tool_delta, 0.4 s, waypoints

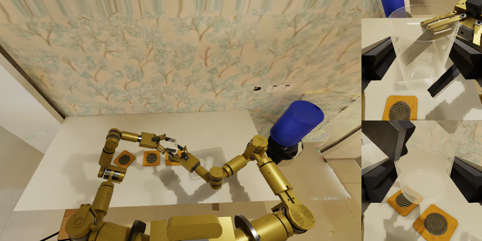R -76 945 514, -65 29 71, 74 0 67, 62. L -59 899 508, 88 47 5, 5 0 -100, 62. Camera 1281, -2 78 62, 100 2 0

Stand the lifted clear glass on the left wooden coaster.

R500500500500500500521 L499500500500500500492
